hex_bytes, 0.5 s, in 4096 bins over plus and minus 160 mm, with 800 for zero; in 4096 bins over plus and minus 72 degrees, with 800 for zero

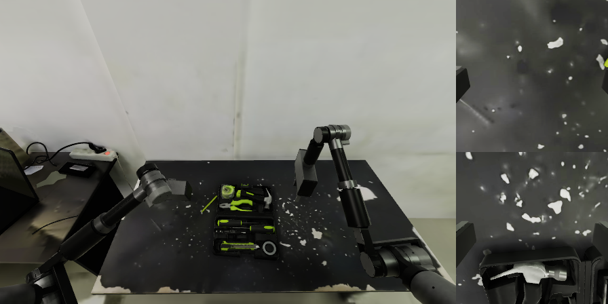R 280 660 470, 0 100 1, -17 1 -99, 69. L -199 656 428, 1 94 34, 100 1 -3, 78. Base. Camera 774, 1 69 73, 100 -1 0

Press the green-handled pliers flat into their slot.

17E8BA8717F58057199C48008008008008008000BE800800800
